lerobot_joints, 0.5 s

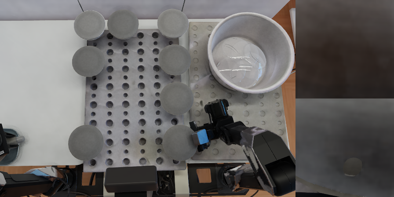R joints 19 96 -21 -2 71 -80, 135 -121 46, -23 91 -33, 96 27 7, 32. L joints 49 94 -62 61 -6 -64, 144 470 42, -1 -16 -99, 92 39 -7, 33. Camera 126 -9 868, 20 -1 -98, -2 -100 1
{"right_j1.pos": 19.2, "right_j2.pos": 96.5, "right_j3.pos": -21.2, "right_j4.pos": -1.6, "right_j5.pos": 70.7, "right_j6.pos": -79.6, "right_grip.pos": 33, "left_j1.pos": 49.1, "left_j2.pos": 94.4, "left_j3.pos": -62.0, "left_j4.pos": 60.7, "left_j5.pos": -6.4, "left_j6.pos": -63.7, "left_grip.pos": 34}

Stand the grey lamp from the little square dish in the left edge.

{"right_j1.pos": 19.5, "right_j2.pos": 97.7, "right_j3.pos": -21.9, "right_j4.pos": -1.8, "right_j5.pos": 70.2, "right_j6.pos": -77.7, "right_grip.pos": 0, "left_j1.pos": 49.4, "left_j2.pos": 94.7, "left_j3.pos": -62.6, "left_j4.pos": 61.3, "left_j5.pos": -6.7, "left_j6.pos": -63.4, "left_grip.pos": 0}
